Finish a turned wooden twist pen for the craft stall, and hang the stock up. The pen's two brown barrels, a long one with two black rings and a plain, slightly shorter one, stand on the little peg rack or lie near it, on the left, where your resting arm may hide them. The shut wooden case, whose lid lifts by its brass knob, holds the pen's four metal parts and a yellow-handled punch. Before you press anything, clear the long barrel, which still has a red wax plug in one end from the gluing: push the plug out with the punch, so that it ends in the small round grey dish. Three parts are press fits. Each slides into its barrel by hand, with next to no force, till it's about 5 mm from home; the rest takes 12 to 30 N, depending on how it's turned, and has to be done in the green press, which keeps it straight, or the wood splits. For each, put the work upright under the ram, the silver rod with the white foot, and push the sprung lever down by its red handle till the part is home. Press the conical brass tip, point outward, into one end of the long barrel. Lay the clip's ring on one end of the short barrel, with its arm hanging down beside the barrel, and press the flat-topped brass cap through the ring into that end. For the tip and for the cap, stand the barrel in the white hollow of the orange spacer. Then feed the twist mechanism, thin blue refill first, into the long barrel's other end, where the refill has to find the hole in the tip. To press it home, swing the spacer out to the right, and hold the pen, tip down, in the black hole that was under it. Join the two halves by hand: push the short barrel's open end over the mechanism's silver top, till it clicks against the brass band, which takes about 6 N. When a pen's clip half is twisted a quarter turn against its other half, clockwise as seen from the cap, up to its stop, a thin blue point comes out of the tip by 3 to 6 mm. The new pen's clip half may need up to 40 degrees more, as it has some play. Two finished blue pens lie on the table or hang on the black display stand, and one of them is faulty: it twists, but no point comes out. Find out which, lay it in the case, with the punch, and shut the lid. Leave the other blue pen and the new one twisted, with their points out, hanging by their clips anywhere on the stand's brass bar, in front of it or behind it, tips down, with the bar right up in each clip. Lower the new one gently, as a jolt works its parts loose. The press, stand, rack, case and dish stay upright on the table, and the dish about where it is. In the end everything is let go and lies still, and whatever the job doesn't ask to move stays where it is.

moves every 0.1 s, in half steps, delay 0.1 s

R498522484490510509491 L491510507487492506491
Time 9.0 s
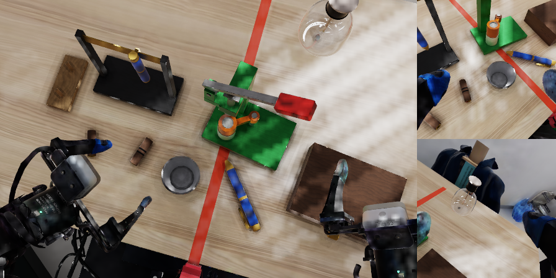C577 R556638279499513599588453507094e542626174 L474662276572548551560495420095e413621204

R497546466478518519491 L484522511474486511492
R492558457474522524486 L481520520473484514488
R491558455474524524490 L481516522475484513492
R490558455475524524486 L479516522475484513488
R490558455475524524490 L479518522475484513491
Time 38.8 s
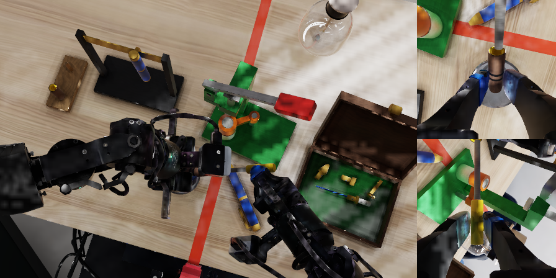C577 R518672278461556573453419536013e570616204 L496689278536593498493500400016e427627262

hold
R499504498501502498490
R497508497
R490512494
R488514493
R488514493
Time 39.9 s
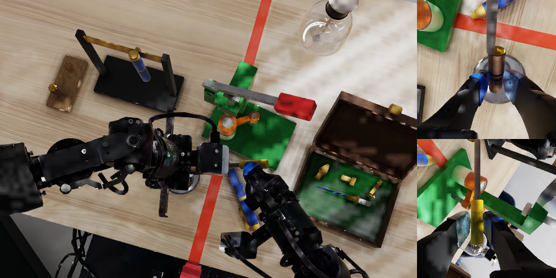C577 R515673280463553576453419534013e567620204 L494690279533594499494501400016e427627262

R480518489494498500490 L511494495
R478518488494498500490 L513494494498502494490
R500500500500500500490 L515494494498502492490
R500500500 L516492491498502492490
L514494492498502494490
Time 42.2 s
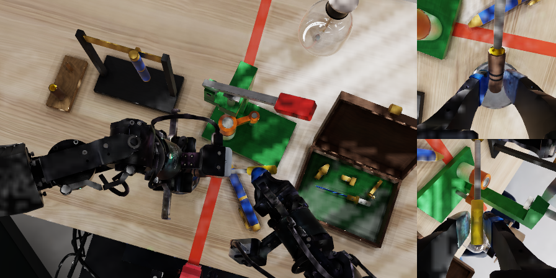C577 R518672277462555574453419535013e569617202 L496688278537593498492500400015e427627262

R496504499
hold
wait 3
R501496504
R504492507
R504494505
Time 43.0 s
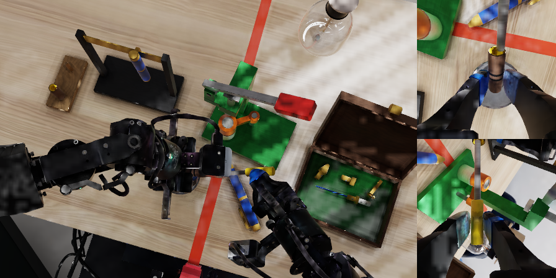C577 R518673277462555574452419535013e569617202 L496688278537593498493500400015e427627262

R501494504
R501494504
R501494504
R503496503
R503496503
R501496504
R501498502
R502498501
R502500499
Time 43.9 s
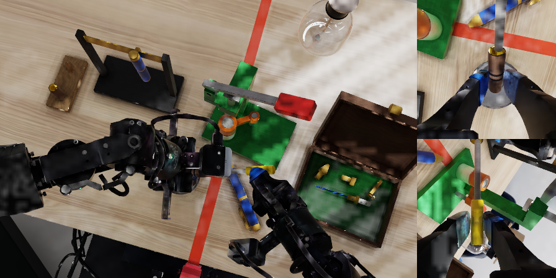C577 R518672277462555574452419535013e569617202 L496688278537593498493500400015e427627262

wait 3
R496504501499500498490
R492506500
R487508499
R485510500
R485512498
R485512498
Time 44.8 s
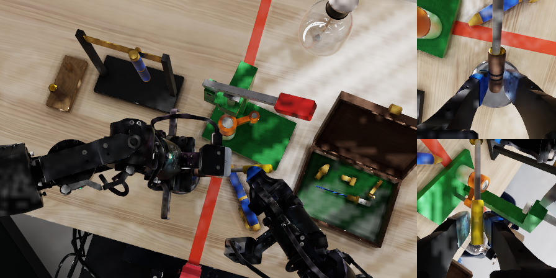C577 R517673278462555575452420535013e568618203 L496688278536593498493501400015e427627262

R489508497
R493506498
R497504497
R497504497
R497504497
R498504499
R498504499
hold
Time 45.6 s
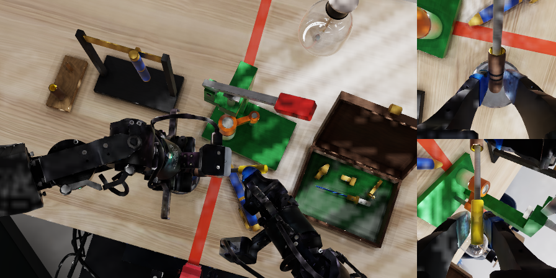C577 R515674278462555574452420535013e568620203 L496688278536593498493501400015e427627262

hold
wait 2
R496504499
R490506501
R489506499
R487506499
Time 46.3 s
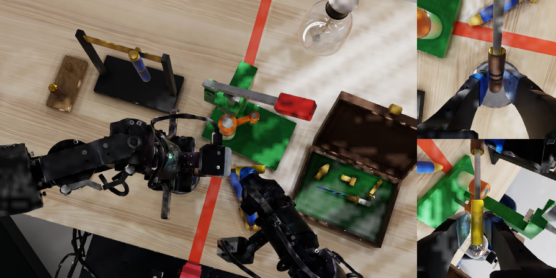C577 R514675278462555575452420535013e567620203 L496688278536593498493501400015e427627262

R489508499
R487506499
R490508501
R488508501
R490508501
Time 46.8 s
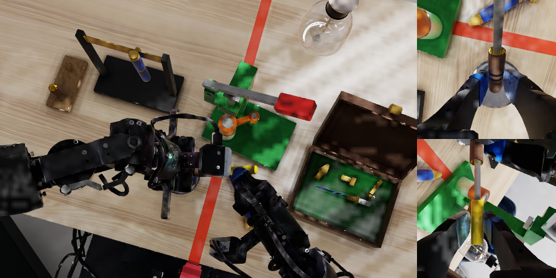C577 R511676278462555575452419535013e565622204 L496688278536593498493501400015e427627262

R489508499
R489508499
R489506499
R489506499
R485508500
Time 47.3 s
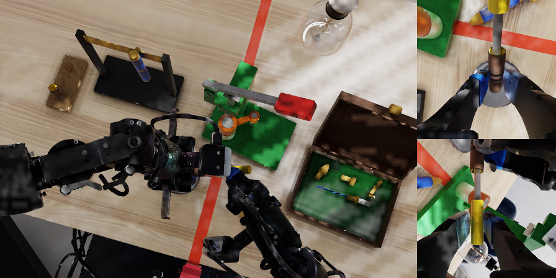C577 R509678278462555575452419535013e564624205 L496689278536593498492501400015e427627262

R487508497
R487508499
R487508499
R490508501
R489508499
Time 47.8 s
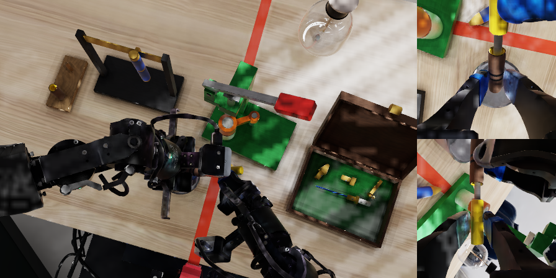C577 R506679278462555575452419535013e562626206 L496688278536593498493501400015e427627262

R487508499
R487506499
R494504500
hold
hold
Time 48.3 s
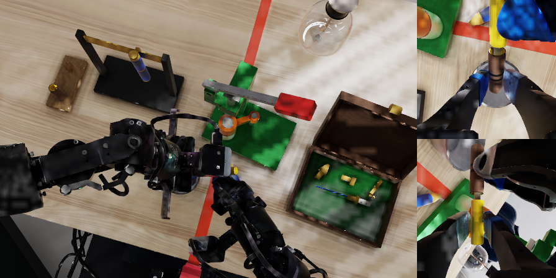C577 R504681278462555575452419535013e561627206 L496688278536593498493501400015e427627262

hold
R521488500
R539474499
R554466499
R554464501
R554464501
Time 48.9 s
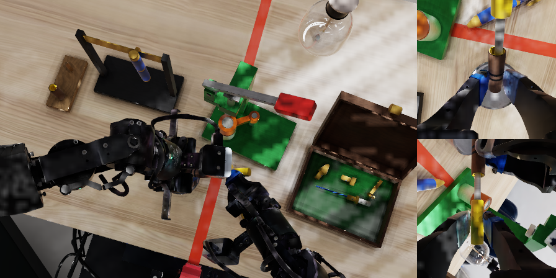C577 R512676277462556574452420536013e565622204 L496688278537593497492500400015e427627262

R555464503
R551468502
R544474502502502499490
R543488496490510509490
R547500489478516519490
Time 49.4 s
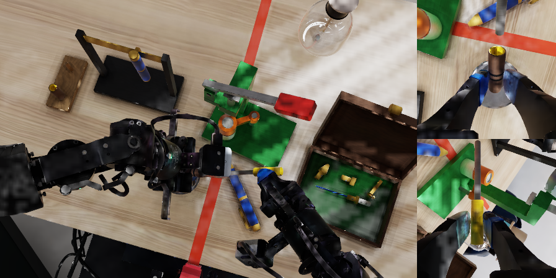C577 R522672276462557573454420538013e571614201 L496688278537593498493500400015e427627262

R548508487475518522490
R551512488476520519490
R550514486474520518490
R550514484474518520490
R552516485474518520490
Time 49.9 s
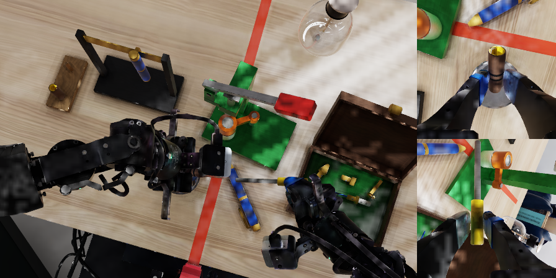C577 R531674272461565565477425562013e573609199 L496688278537593498493500400015e427627262

R554516487474520518490
R553514487474520518490
R551512488474520518490
R553512489474520520490
R553512489474520520490
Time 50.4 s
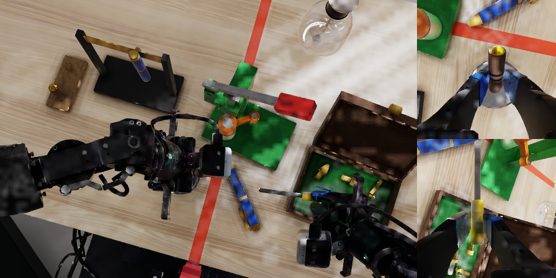C577 R543680267457574552504444583013e574607199 L496688278537593498493500400015e427627262

R553512489476520517490
R552510492476520519490
R550510492474520520490
R548510495474520520490
R546512495477520521490
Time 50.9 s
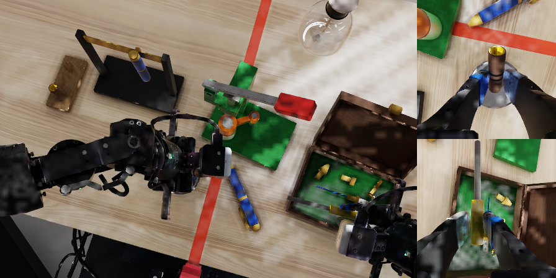C577 R553684262452578541524467591013e574607200 L496688278537593498493500400015e427627262

R545514496479520520490
R529510498487514512490
R516514504495506505490
R505518505
R503522503499502502490
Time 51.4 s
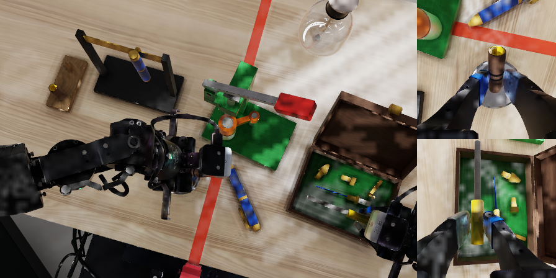C577 R561688260447577536537483591013e572611205 L496688278537593498493500400015e427627262

R501516504
R502512506
R504512505501502502490
R502510506e499500519
R504512505e501500518
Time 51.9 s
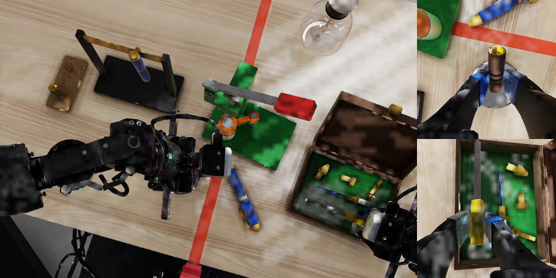C577 R561693260447577536539485591013e571614207 L496688278537593498493500400015e427627262

R504506505
R502500508
R500496506
R502496506
R502496506
R502496506
R501498504
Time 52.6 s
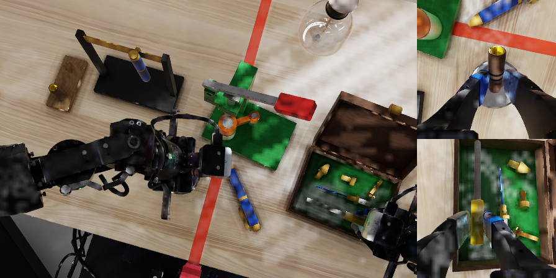C577 R561694260447577536538484591013e571615209 L496688278537593498493500400015e427627262

hold
hold
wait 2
R500510500
R500518500498500499490
R500522500
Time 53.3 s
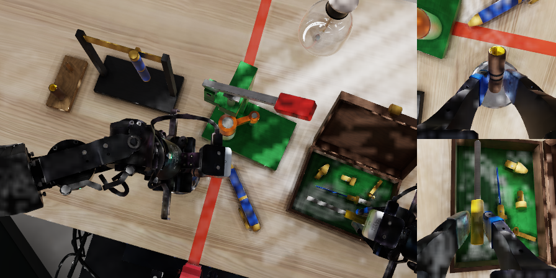C577 R562695261447577536539484591013e571615210 L496688278537593498493500400015e427627262

R500512500
R500512500
R502512499
R500516500499500498490
R501516502
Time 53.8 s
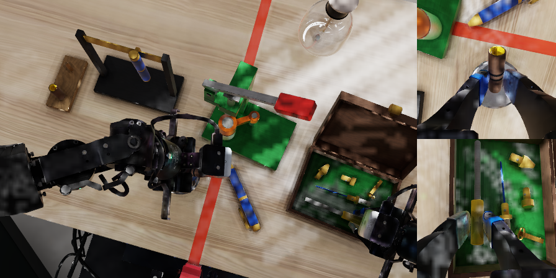C577 R562698261447577535539485591013e569618212 L496688278537593498493500400015e427627262

R500514500
R500506500
hold
R502500499500498500514
R502500499500498500506
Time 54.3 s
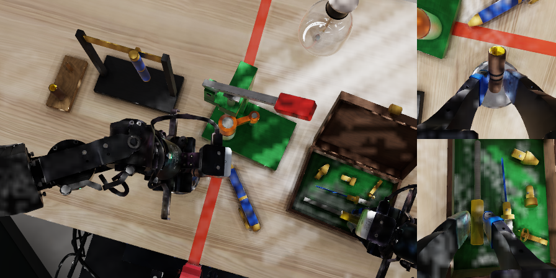C577 R562700261447577535538484591013e568619213 L496688278537593498493500400015e427627262

hold
hold
hold
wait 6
R499462498500502500500
R499424498
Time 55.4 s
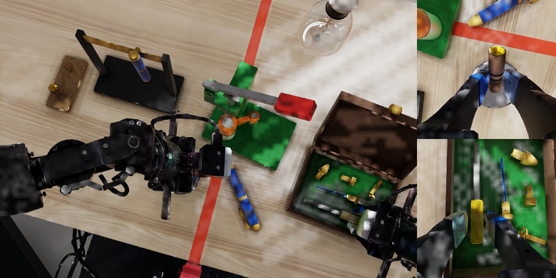C577 R562699261448578535538484591019e568618213 L496688278537593498493500400015e427627262

R499428504497518503500
R499460511491532505500
R488486510488534508500
R488494510490534507500
R493496510489536505500
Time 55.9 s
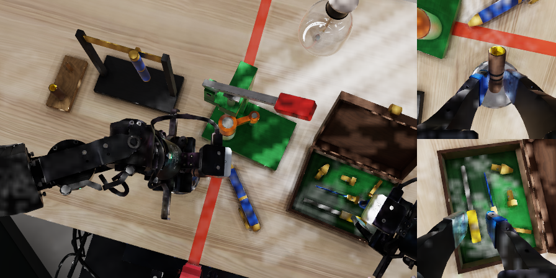C577 R561689264454579541557491581019e573611205 L496688278537593498493500400015e427627262

R491496511487536506500e505486496
R492494515490534507500e506486500
R493496512489532505500
R494494516491536505500
R492494515489536505500
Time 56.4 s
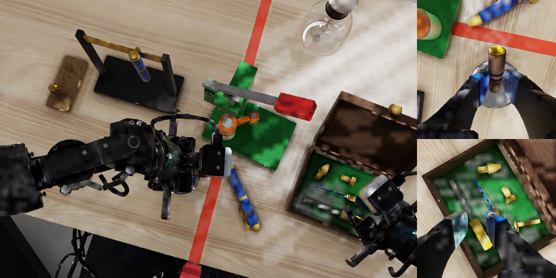C577 R559689267464581546581503559019e573610203 L496688278537593498493500400015e427627262

R492496515489536505500
R492494517490536507500
R490494515490536507500
R488496516490536507500
R486496516491534507505
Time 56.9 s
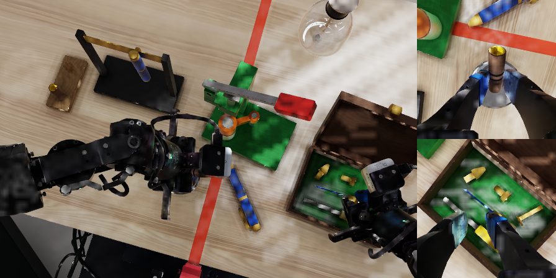C577 R559689270478586546596512525019e573611203 L496688278537593498493500400015e427627262

R486496518491536507505
R486494518490536509500
R486494516490536509500
R488494518490536507500
R487494520491536507500
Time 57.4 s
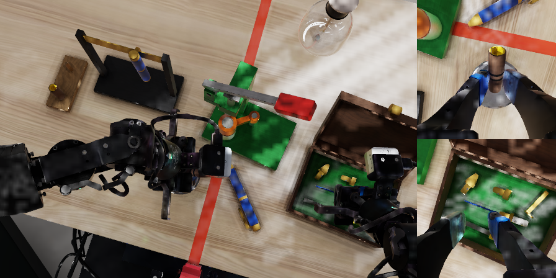C577 R558690272487589543598517494023e571614204 L496688278537593498493500400015e427627262

R486492523492536508500
R486492523492536508500e477536506
R488492522491536507500e472542506
R485494519492538508500
R483498515490536509500
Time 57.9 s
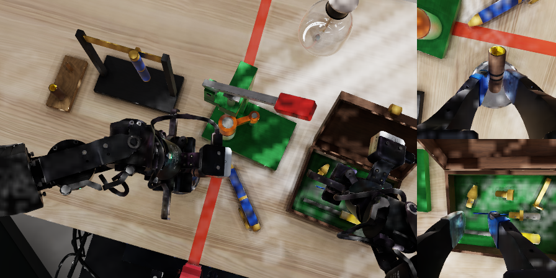C577 R556689276498593536589518458023e566622207 L496688278537593498493500400015e427627262

R486494518490536509500
R489494522492538508500e467536522
R492494523491538507500e433562515
R490504517496526507500
R485518506497516511500
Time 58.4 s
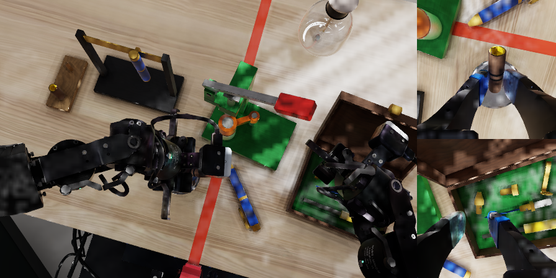C577 R553688281503595530572519433023e558630211 L496688278537593498493500400015e427627262

R498520499497508505500
R503514503499506502500
R500512506501506502500e474518505
R500512506501506502500e470520504
R495510505501506504500
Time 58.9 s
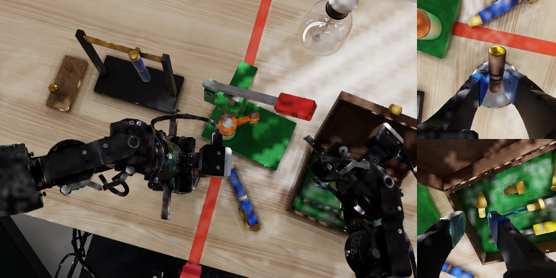C577 R554692281503596528569518430023e553633212 L496688278537593498493500400015e427627262

R496508499
hold
hold
hold
hold
hold
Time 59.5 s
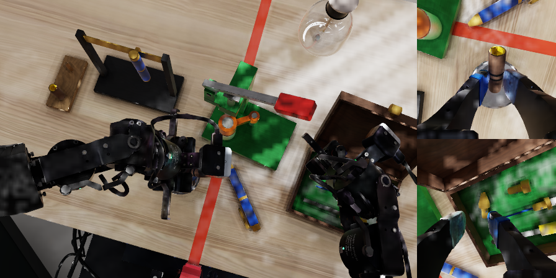C577 R553693281502596527567519428023e551635213 L496688278537593498493500400015e427627262

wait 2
R500514500500496500500
R499524498498492501500
R499522496
R498518501
R497516503500496500500e478510504
